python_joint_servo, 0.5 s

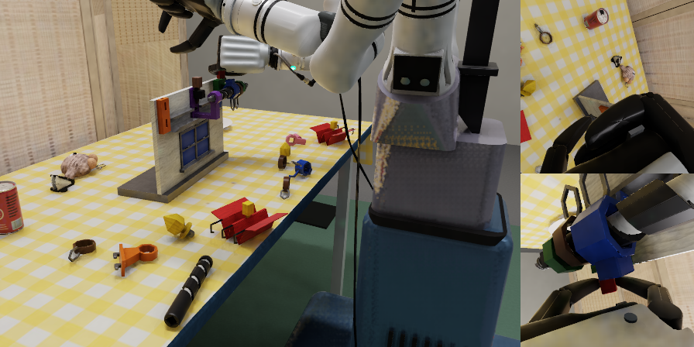R joints 83 -94 -18 -105 -31 106 -89, 479 -125 227, 74 -44 -51, 59 78 20, 15, tips -7 80 131, -5 120 138, -14 89 85, -32 88 81, -51 93 79. L joints 1 -63 -26 -131 95 71 63, 364 265 338, 66 -14 -73, 66 -36 66, 33, tips 13 68 134, 15 123 141, 20 86 84, 37 87 77, 55 94 72. Camera -49 878 391, 36 -86 -35, -92 -39 0
right.servo_j([1.440, -1.636, -0.320, -1.828, -0.543, 1.856, -1.549])
right.gripper.move(0.015)
right.move_thumb(-0.007, 0.080, 0.131)
right.move_index(-0.005, 0.120, 0.138)
right.move_middle(-0.014, 0.089, 0.085)
right.move_ring(-0.032, 0.088, 0.081)
right.move_little(-0.051, 0.093, 0.079)
left.servo_j([0.026, -1.097, -0.447, -2.282, 1.661, 1.245, 1.108])
left.gripper.move(0.033)
left.move_thumb(0.013, 0.068, 0.134)
left.move_index(0.015, 0.123, 0.141)
left.move_middle(0.020, 0.086, 0.084)
left.move_ring(0.037, 0.087, 0.077)
left.move_little(0.055, 0.094, 0.072)

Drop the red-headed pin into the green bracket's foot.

right.servo_j([1.440, -1.636, -0.321, -1.827, -0.543, 1.856, -1.549])
right.gripper.move(0.018)
right.move_thumb(-0.007, 0.080, 0.132)
left.move_index(0.015, 0.123, 0.140)
left.move_little(0.056, 0.094, 0.073)
